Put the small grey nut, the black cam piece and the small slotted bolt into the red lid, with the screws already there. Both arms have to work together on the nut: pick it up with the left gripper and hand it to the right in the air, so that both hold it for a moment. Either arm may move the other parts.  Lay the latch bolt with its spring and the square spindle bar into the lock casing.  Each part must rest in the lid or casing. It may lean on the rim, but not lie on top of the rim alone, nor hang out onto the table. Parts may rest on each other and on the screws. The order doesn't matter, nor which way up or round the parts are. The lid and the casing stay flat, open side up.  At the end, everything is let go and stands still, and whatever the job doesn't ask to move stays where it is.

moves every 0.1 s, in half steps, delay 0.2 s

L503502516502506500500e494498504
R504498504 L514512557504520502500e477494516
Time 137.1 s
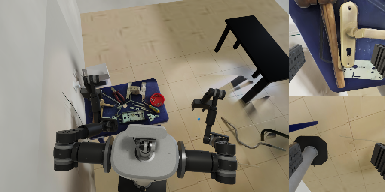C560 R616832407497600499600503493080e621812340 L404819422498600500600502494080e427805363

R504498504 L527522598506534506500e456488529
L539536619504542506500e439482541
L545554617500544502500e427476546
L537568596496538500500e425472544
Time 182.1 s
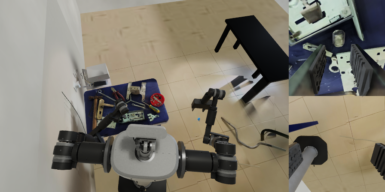C560 R616832407497600499600503493080e621812340 L452842393490599500471497404029e411821345

L500520498
L498518498
L498512500
L498510500
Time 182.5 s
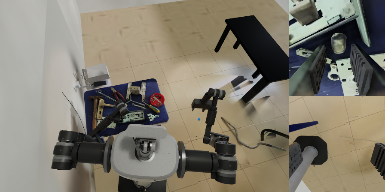C560 R616832407497600499600503493080e621812340 L452846393490599500471497404029e409822343

L500506500500500500495
L500502500500500500495
L500500500500500500490
L500500500500500500490
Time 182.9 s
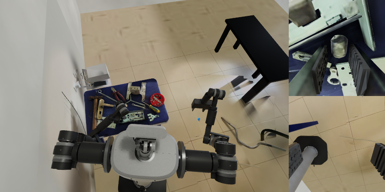C560 R616832407497600499600503493080e621812340 L452848393490599500471497404026e408822342

L500500500500500500491
L500500500500500500492
L500500500500500500493
L500500500500500500495
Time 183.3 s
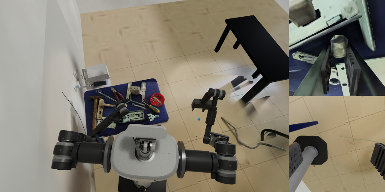C560 R616832407497600499600503493080e621812340 L452848393490599500471497404016e408822342

L500500500500500500505
L500490500
L500480500
L500452502
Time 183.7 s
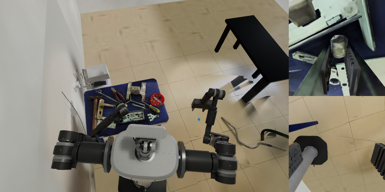C560 R616832407497600499600503493080e621812340 L452848392489599499471496404016e409822342

L500430502
L504452504
L508484501
L504498500e494498506
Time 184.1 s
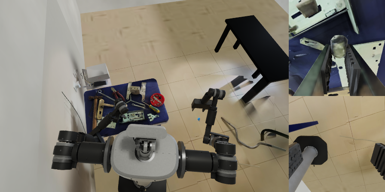C560 R616832407497600499600503493080e621812340 L451839392489599499470496405016e412821345

Le489498509
hold
hold
Le492498507
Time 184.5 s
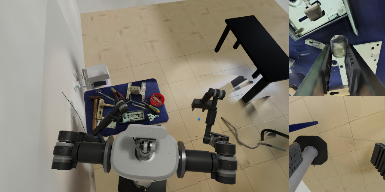C560 R616832407497600499600503493080e621812340 L452838392489599499470496405016e414820345

L506502504500500498500e500500502
L523506512499502492500e496498506
L546512523501504482500e493494513
L565514533500504474500e489492519
L581512536497502466500e486488523
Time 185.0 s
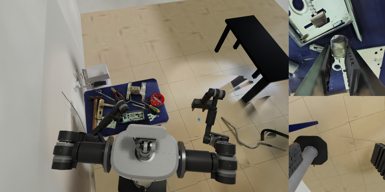C560 R616832407497600499600503493080e621812340 L456839394495600499469498405016e413820346

L595506539495500460500e484486529
L601498541493498456500e482484531
L605484542492494452500e482482531
L605470542490490451500e482482531
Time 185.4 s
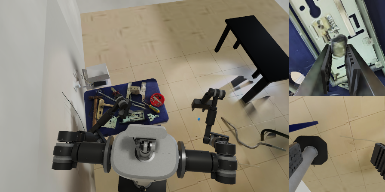C560 R616832407497600499600503493080e621812340 L472841400518598497467503406016e411818350

L599456543486488449500e482480531
L590442545484486451500e482480531
L576436549485482455500e482482529
L560436550487482459500e484484523
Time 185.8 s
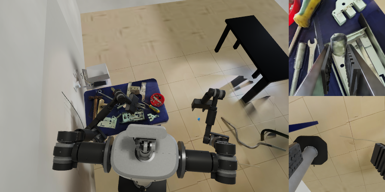C560 R616832407497600499600503493080e621812340 L499834409557581491477506403016e407814357

L543442545489484467500e487486519
L527454536490488475500e491490515
L514472523495494486500e495494508
L503490510e498498504
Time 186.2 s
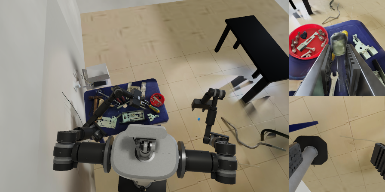C560 R616832407497600499600503493080e621812340 L510822417578563492489502401016e405811361

hold
hold
hold
hold
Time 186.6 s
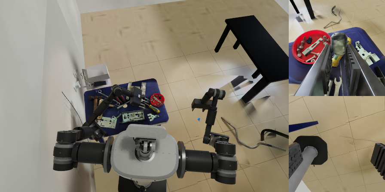C560 R616832407497600499600503493080e621812340 L512819420581558493491500400016e404810363

R470464502500500500460
R440430504500500500460
R455448509502498500467
R484482507502498500487
hold
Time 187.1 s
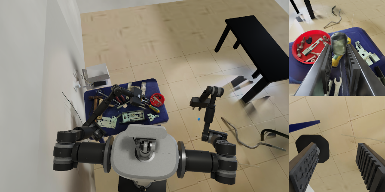C560 R609825407497600499600503493039e618810344 L512819420581558493491500400016e404810363

hold
hold
R483502509502500504500e494500502
R432502533507498512500e479496510
R364498558512494523500e459488521
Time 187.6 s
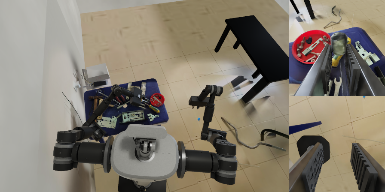C560 R608823408497600500600503493031e616809346 L512819420581558493491500400016e404810363

R300488567514492533500e442482528
R254476558511494541500e430478531
R230460538506496548500e426472534
R234448512498496548500e428470531
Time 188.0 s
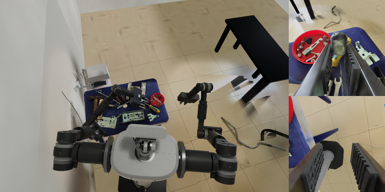C560 R576823420478597508597523496031e609807350 L512819420581558493491500400016e404810363

R267444489491496543500e436470527
R318450477490498533500e449476520
R390468482493500519500e469484510
R457486491496498506500e486494505
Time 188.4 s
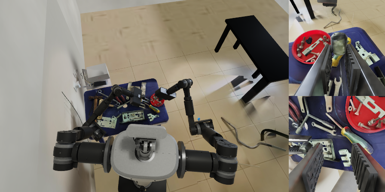C560 R526813422447585506585553495031e596802355 L512819420581558493491500400016e404810363

R490496497
hold
hold
hold
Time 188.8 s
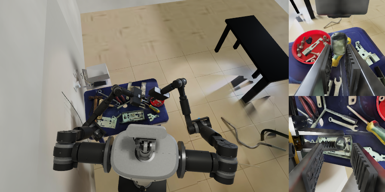C560 R516809420442582504581558494031e592800357 L512819420581558493491500400016e404810363

L506490500
L510480497
L510476497
L510478497
L508482499
L508488499
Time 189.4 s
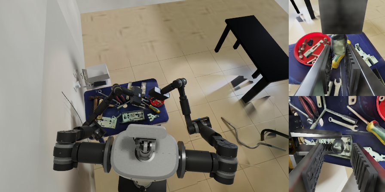C560 R516809420442582504581558494031e592800357 L513816420581558493492499400016e405809364

L504494500
hold
hold
hold
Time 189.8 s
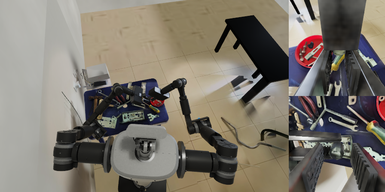C560 R516809420442582504581558494031e592800357 L514813420581558493492500400016e406809365

R500500500500500500495
R500500500500500500495
R500500500500500500490
R500500500500500500490
R500500500500500500490
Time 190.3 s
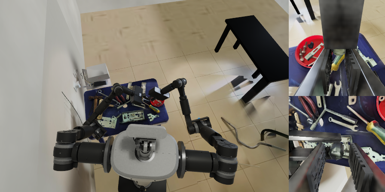C560 R516809420442582504581558494027e592800357 L514813420581558493492500400016e406809365

R500500500500500500491
R500500500500500500492
R500500502500500500495
R500500500500500500495
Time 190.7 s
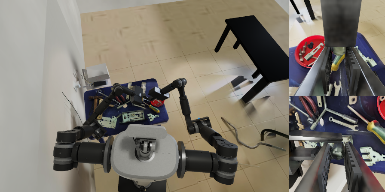C560 R515809420442582503581558494016e592800357 L514813420581558493492500400016e406809365

R500500500500500500505
hold
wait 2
L500498500500500498522
L500500500500500500522
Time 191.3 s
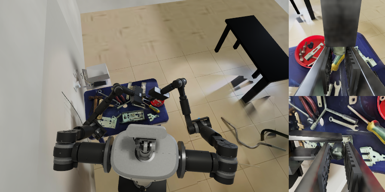C560 R515809420442582503581558494016e592800357 L514813420581558493492500400016e406809365

L500500500500500500511
hold
hold
hold
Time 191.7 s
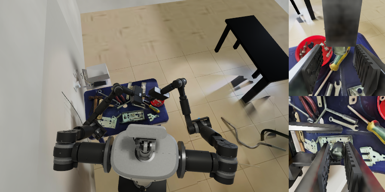C560 R515809420442582503581558494016e592800357 L514813420581558493492500400037e406808365

L492492501
L484482501
L464460505
L446440506
L434424509
L428418509
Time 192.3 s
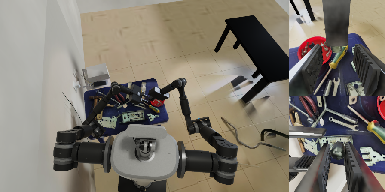C560 R515809420442582503581558494016e592800357 L510807419582557492491499400037e403807366

L437428511
L447440510
L470468506
L490490505
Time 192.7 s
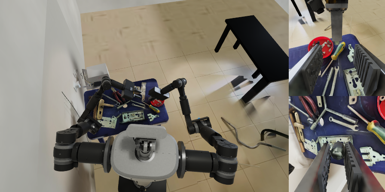C560 R515809420442582503581558494016e592800357 L497792420582557492491499400037e396803371

hold
hold
R498508502502498496500e500496504
R495528508503490486500e501482518
R495556516504478472500e499460536
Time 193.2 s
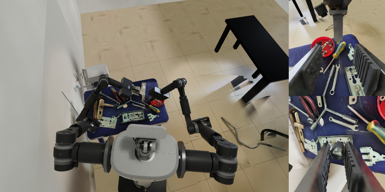C560 R515810420443582503582557494016e592799357 L494789421582557493492500400037e394801373

R508576525505472458500e498442550
R529584534506470449500e498430554
R555580544506472445500e500424554
R576566549506476447500e500426548
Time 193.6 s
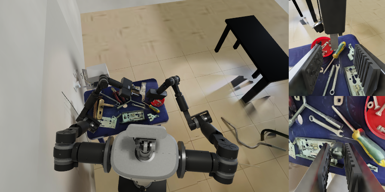C560 R517823424463593498593537510016e592791364 L494789421582557493492500400037e394801373

R578546544507482455500e501440536
R554522530504490472500e502462522
R523506512501496488500e501482510
R504500504
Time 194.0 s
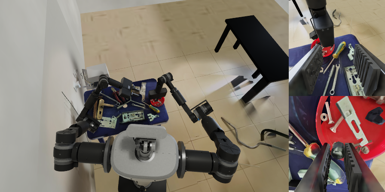C560 R531836432496600499597504526016e592779372 L494789421582557493492500400037e394801373

hold
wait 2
R500506502
R502514504
R502518504
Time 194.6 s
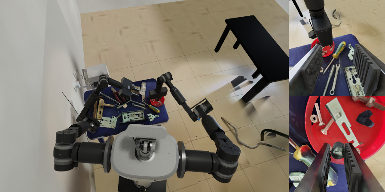C560 R532837433500600499596500527016e592777373 L494789421582557493492500400037e394801373

R500520502
R500522500
R500522498
R500520498
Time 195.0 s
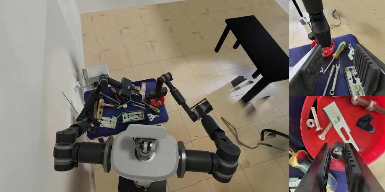C560 R533840435500600500596500527016e592777373 L494789421582557493492500400037e394801373

R500518500
R500514500
R500510498
R500504498500500500514
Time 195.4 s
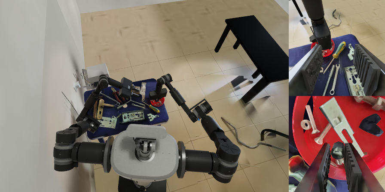C560 R533843435500600500596500527016e591778372 L494789421582557493492500400037e394801373

R500502498500500500511
hold
hold
hold
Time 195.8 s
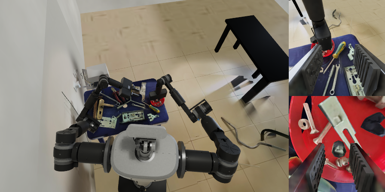C560 R533844434500600500596500527027e591779372 L494789421582557493492500400037e394801373

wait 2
R500492500
R500484500
R500466502
R500452502
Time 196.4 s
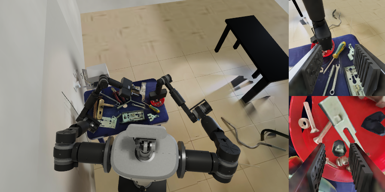C560 R533844434500600499596500527026e591778372 L494789421582557493492500400037e394801373

R520436497
R539430489
R549428490
R551428490
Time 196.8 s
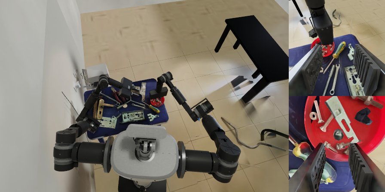C560 R534834432500600499596500528026e594776374 L494789421582557493492500400037e394801373

R532458498
R512488503
hold
hold
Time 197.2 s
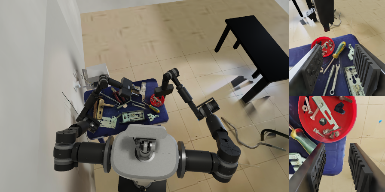C560 R543822431501600500596499528026e602775375 L494789421582557493492500400037e394801373

hold
hold
hold
hold
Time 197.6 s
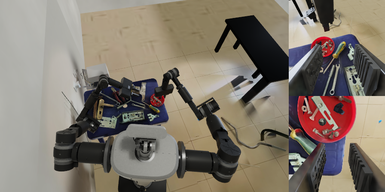C560 R543822431501600500596499528026e602775375 L494789421582557493492500400037e394801373

hold
hold
hold
hold
